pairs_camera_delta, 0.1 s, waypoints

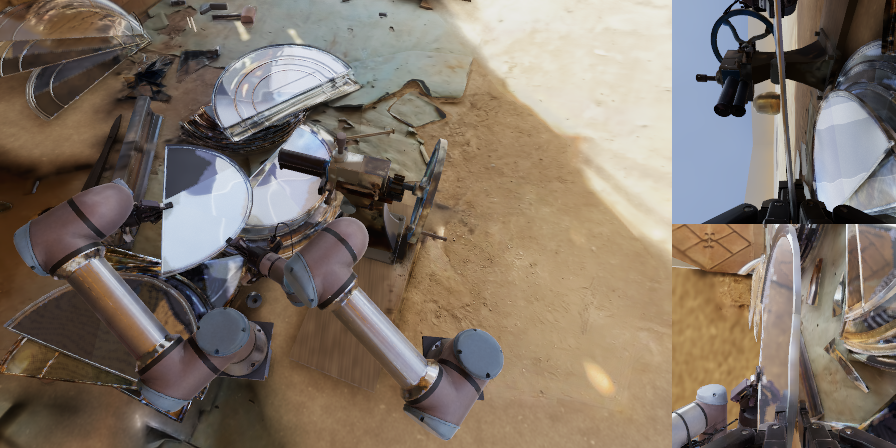R -362 64 1225, -81 -35 46, 17 61 78, 12. L -613 -65 1309, 91 -31 28, -8 53 85, 6. Camera 1357, 2 -50 -87

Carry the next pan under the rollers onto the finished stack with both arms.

R: position x=-45 y=-3 z=-5 rotation rx=+0.6 ry=-3.7 rz=-6.5 grip=-12 | L: position x=-65 y=+25 z=-27 rotation rx=+0.5 ry=-3.2 rz=-5.6 grip=-6
